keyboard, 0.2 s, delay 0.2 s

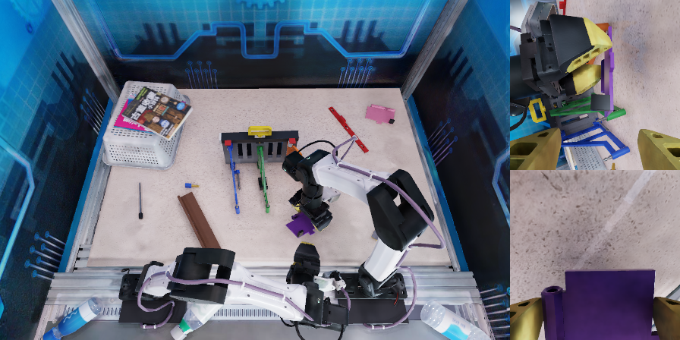R 155 908 343, 5 98 -21, 60 -20 -77, 71. L 121 849 224, 14 40 91, -14 91 -38, 51. Camera 970, -1 87 49, 100 1 0

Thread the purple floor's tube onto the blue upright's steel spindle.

R> x13
